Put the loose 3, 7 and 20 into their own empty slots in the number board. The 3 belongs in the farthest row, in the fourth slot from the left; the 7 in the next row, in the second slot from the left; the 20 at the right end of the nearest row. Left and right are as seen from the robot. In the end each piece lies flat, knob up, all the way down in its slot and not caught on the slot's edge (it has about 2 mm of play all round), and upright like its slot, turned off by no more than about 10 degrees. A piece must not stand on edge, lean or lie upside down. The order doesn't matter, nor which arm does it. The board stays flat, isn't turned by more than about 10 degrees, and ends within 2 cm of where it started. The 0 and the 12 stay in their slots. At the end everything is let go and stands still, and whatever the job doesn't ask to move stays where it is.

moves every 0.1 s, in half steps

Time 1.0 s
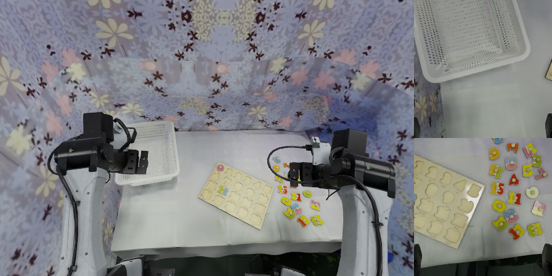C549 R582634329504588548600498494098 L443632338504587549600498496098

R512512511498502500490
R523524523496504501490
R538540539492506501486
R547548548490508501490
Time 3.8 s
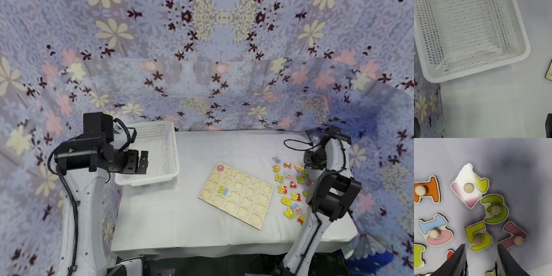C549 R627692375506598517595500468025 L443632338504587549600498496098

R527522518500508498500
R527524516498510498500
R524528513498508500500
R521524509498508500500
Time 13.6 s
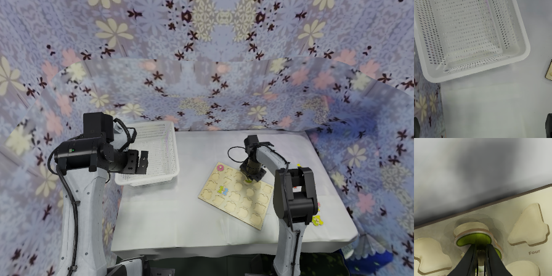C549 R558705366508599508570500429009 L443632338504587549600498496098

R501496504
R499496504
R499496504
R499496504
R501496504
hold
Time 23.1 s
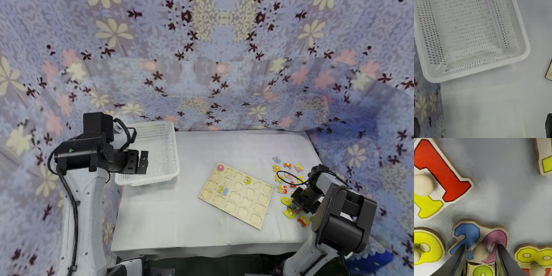C549 R607709332500600498568499427025 L443632338504587549600498496098

hold
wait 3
R502498502500500500475
R502498502500500500475
R500498502500500500492
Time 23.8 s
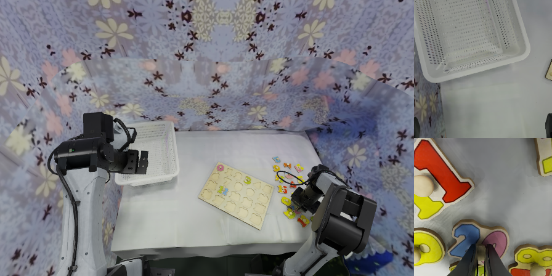C549 R607709332500600499568499427009 L443632338504587549600498496098

R501498504502500500492
R500498502502500500492
R508462513513500492492
R513424522524500487492
R486418514522494487492
R456424502517486492492
R425458484504478497492
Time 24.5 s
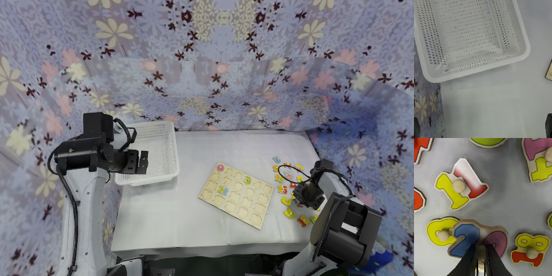C549 R605698335506599510570503429009 L443632338504587549600498496098

R407484469496470503492
R419494467494474503492
R421492467496474501492
R417492467498470500492
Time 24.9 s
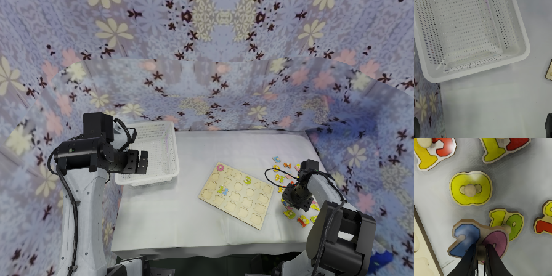C549 R592698331503600508580502440009 L443632338504587549600498496098

R425494470498474500492
R425494468496472501492
R418496465494472503492
R427496466496474501492
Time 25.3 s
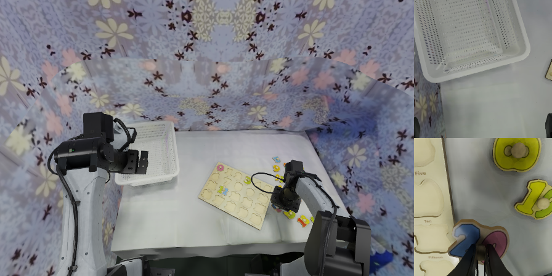C549 R580697329502600507588502453009 L443632338504587549600498496098

R427498466496474501492
R424502464496474501492
R428504464496478501492
R441508466496480501492
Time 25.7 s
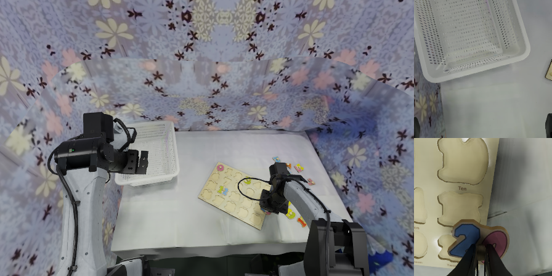C549 R568698326500600506594501467009 L443632338504587549600498496098

R451510468496484501492
R457512470496486501492
R464510475496488501492
R471508480498490500492
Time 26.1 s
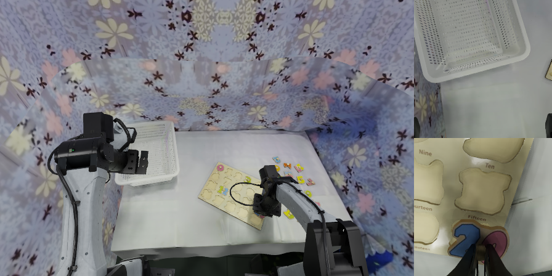C549 R562700323500600503597501475009 L443632338504587549600498496098

R479506483500494500492
R488512484500496500492
R492514485500496500492
R494518487500494500492
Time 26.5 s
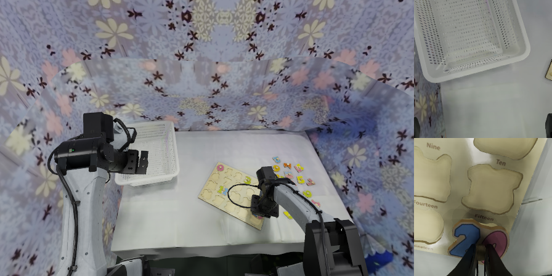C549 R561701323500600504597501477009 L443632338504587549600498496098

R494520485498494500492
R494520483496494501492
R494516483496494501492
R494512483496494501492
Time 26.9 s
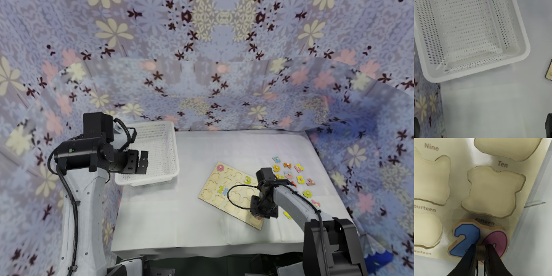C549 R561702323500600504597501478009 L443632338504587549600498496098

R494510485496494501492
R494510485496494501492
R494510485496494501492
R494506489
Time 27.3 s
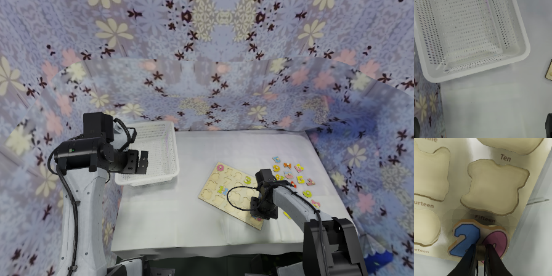C549 R560703322500600503598501479009 L443632338504587549600498496098

R495502493
R497500496
hold
hold
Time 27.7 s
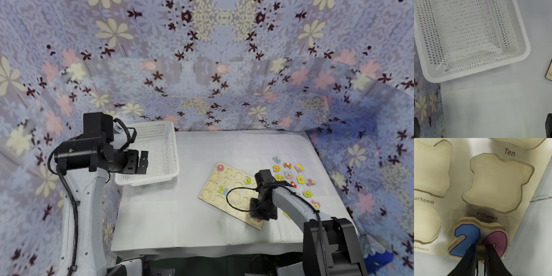C549 R560704321500600502598501480009 L443632338504587549600498496098

hold
R496502501500498500492
R494504501498496500492
R496508499
R497512496494498499492
R499516494492500499492
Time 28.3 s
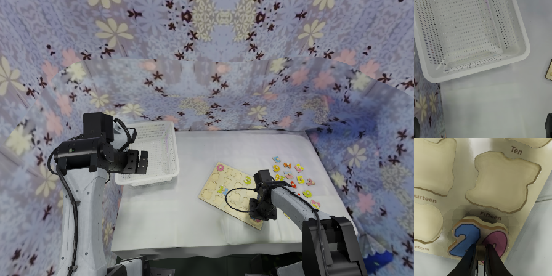C549 R559705320500600501598501482009 L443632338504587549600498496098

R501520492490500497492
R501518494490500499492
R501518494490500499492
R501512496
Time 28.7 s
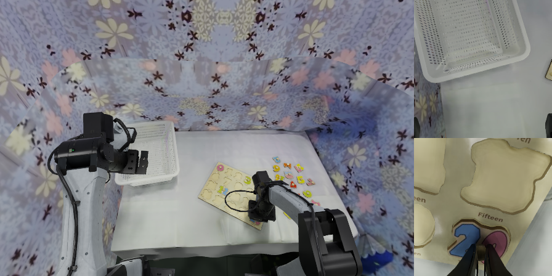C549 R559708319500600496598499482009 L443632338504587549600498496098

R502504500
hold
hold
R502502502500502498517
R502502502500502498517
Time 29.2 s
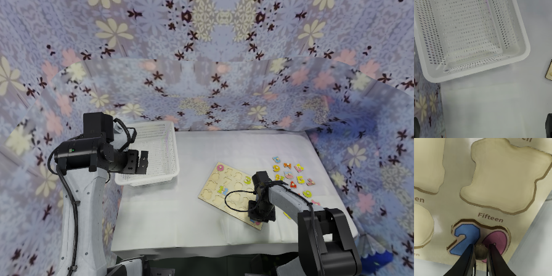C549 R559708319500600495598499483019 L443632338504587549600498496098

R502502500500502498512
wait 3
R500474514512500502500
R498448527527500504500
R517434536525500503500
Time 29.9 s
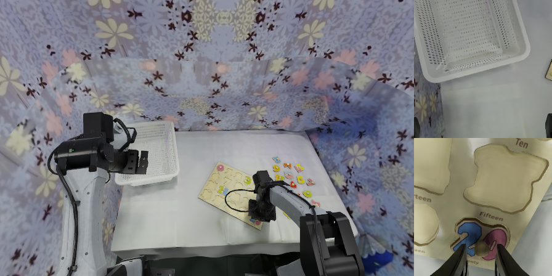C549 R559705320499600501598501483025 L443632338504587549600498496098

R540432541518502501500
R563450546508500501500
R574460552508498499500
R576472550504496499500
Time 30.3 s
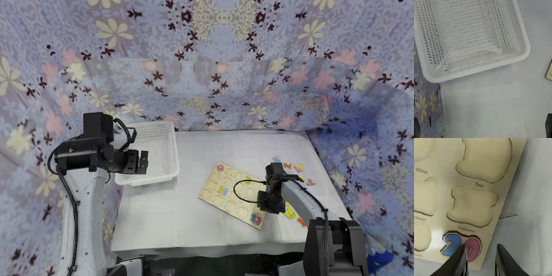C549 R568698327499600506598502479025 L443632338504587549600498496098

R575484546502494500500
R579488546502494500500
R577488546502492500500
R577488546502492500500
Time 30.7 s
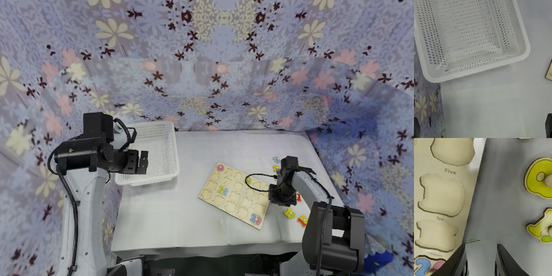C549 R581698334500600505598501478025 L443632338504587549600498496098

R577488546502494500500
R577488544502494500500
R579488544
R581490545
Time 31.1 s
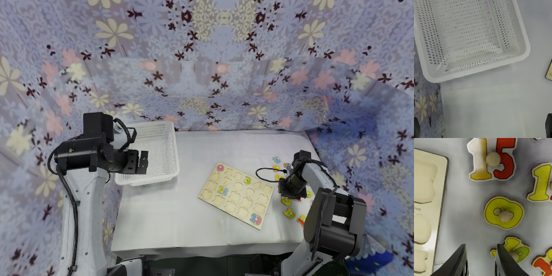C549 R593698341500600504598500479025 L443632338504587549600498496098

R581490545
R581490543502496500500
R581490543
R581490543
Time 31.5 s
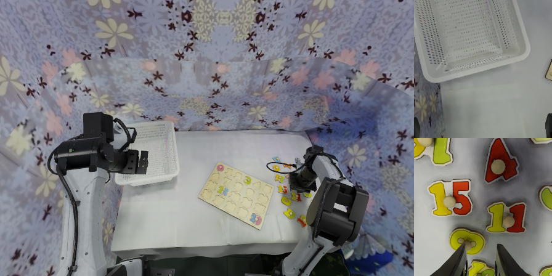C549 R606698349501600504598500479025 L443632338504587549600498496098

R582490541502498500500
R582492541
R582492541
R582494541502498498500
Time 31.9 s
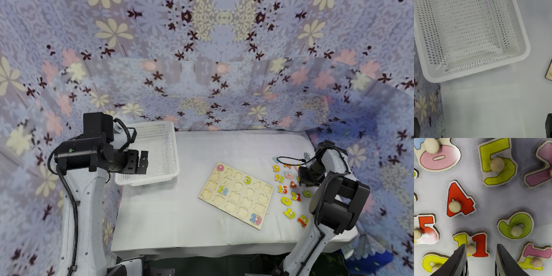C549 R618698356501600503598500478025 L443632338504587549600498496098

R584496541
R580498537
R560498522
R553502517
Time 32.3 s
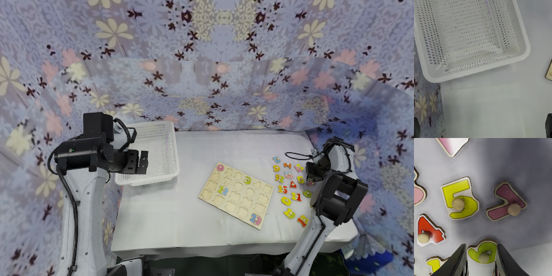C549 R628699362501600503598500478025 L443632338504587549600498496098

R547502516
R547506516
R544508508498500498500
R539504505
